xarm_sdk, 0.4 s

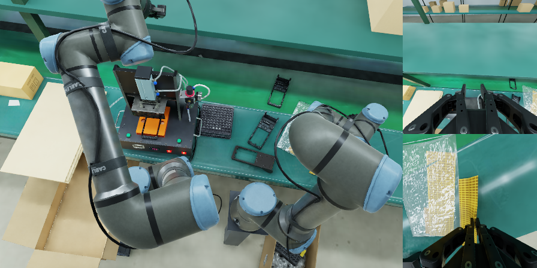R 294 -570 799, 0 0 -100, -45 -89 0, 9. L 424 192 1321, 67 1 -74, 1 -100 0, 40. Camera -271 -56 1899, 47 6 -88, 13 -99 0
right.set_servo_cartesian([294.1, -569.8, 799.4, 179.7, 0.2, -26.9])
right.set_gripper_position(83)
left.set_servo_cartesian([423.9, 192.2, 1321.3, -179.8, -41.9, 0.1])
left.set_gripper_position(388)

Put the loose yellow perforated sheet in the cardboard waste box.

right.set_servo_cartesian([307.5, -542.7, 837.5, 179.8, 0.1, -26.9])
right.set_gripper_position(1)
left.set_servo_cartesian([423.9, 192.2, 1321.1, -179.7, -41.9, 0.1])
left.set_gripper_position(393)
